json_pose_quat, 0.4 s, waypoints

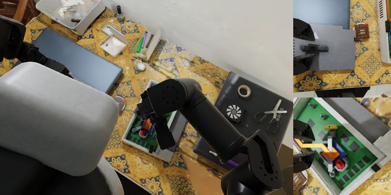R 323 -1 39, 11 18 -98, -84 54 1, 25. L 206 272 73, 4 -34 -94, -99 -10 0, 30. Camera 110 -155 977, 26 19 -95, 60 -80 0
{"right": {"position": [0.323, -0.001, 0.039], "rotation": [0.091, -0.478, 0.872, 0.055], "gripper": 0.025}, "left": {"position": [0.206, 0.272, 0.073], "rotation": [0.114, 0.732, -0.659, 0.128], "gripper": 0.030}}

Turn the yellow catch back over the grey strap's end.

{"right": {"position": [0.332, -0.056, 0.076], "rotation": [0.087, -0.480, 0.872, 0.047], "gripper": 0.020}, "left": {"position": [0.206, 0.271, 0.073], "gripper": 0.029}}
